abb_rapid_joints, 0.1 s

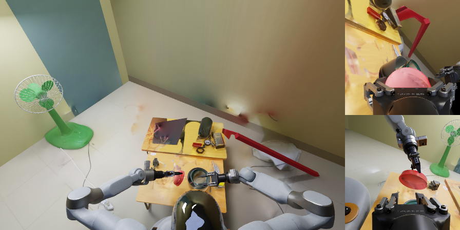R joints 14 21 -83 101 51 24 -39, 392 -86 184, 7 92 -39, 98 1 19, 39. L joints -3 -28 72 -97 -117 21 25, 454 44 152, 22 -90 -36, -35 -42 84, 97. Camera -128 44 1321, 70 3 -72, 2 -100 -3
T_ROB_R: MoveAbsJ [14.1,21.4,-83.5,100.6,50.6,24.0,-38.5], vmax, fine, tool0;
T_ROB_R: g_MoveTo 39.1;
T_ROB_L: MoveAbsJ [-2.7,-28.4,72.4,-97.1,-117.4,20.7,25.2], vmax, fine, tool0;
T_ROB_L: g_MoveTo 96.6;

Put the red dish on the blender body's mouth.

T_ROB_R: MoveAbsJ [6.3,23.3,-82.2,97.3,58.4,32.7,-38.2], vmax, fine, tool0;
T_ROB_R: g_MoveTo 39.6;
T_ROB_L: MoveAbsJ [2.6,-29.8,71.2,-96.1,-128.8,17.0,29.2], vmax, fine, tool0;
T_ROB_L: g_MoveTo 55.3;
